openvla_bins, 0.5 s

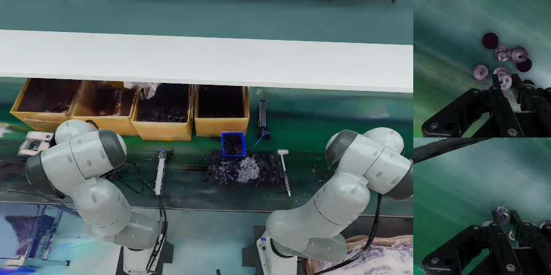R 675 208 1208, -1 48 88, -89 40 -23, 19. L -495 166 1207, -2 49 87, -88 40 -24, 20. Camera 1182, 1 -48 -88

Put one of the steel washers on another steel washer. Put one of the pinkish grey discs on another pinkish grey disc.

128 132 137 128 128 128 0 128 133 137 128 128 128 0
